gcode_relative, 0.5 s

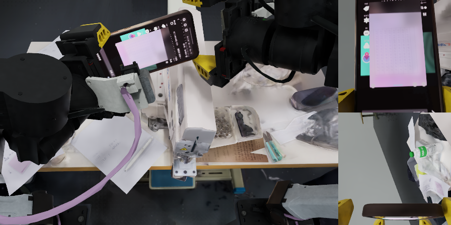R 220 -58 450, 65 64 -40, -34 -21 -91, 94. L 183 76 421, 89 -40 -23, -34 -24 -91, 83. Camera -90 0 706, 52 -3 -85, -4 -100 2

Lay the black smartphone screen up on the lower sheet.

T1 G91 G1 X4.5 Y-45.1 Z3.9 A0.2 B-0.4 C-0.6 S94.4
T2 G91 G1 X-7.9 Y44.1 Z-17.1 A-4.4 B5.9 C0.5 S68.3
